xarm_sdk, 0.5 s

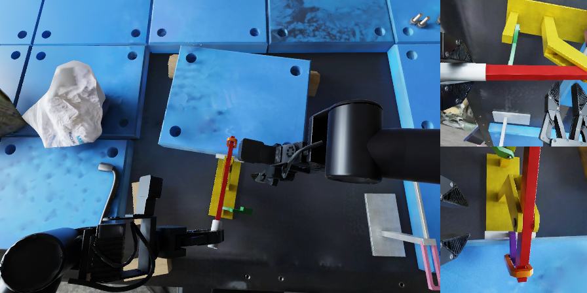R 263 -62 97, 5 31 -95, 99 -13 1, 36. L 81 47 185, 1 -68 -73, 6 -73 68, 24. Camera 161 19 764, 24 4 -97, 4 -100 -4
right.set_servo_cartesian([263.3, -62.5, 97.3, 179.6, -18.4, 82.6])
right.set_gripper_position(300)
left.set_servo_cartesian([81.2, 47.5, 184.6, 137.0, 2.1, 2.8])
left.set_gripper_position(198)

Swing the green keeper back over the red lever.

right.set_servo_cartesian([175.7, -88.6, 127.3, 180.2, -36.5, 81.7])
right.set_gripper_position(301)
left.set_servo_cartesian([75.3, 48.6, 146.3, 134.5, -8.1, 4.1])
left.set_gripper_position(0)
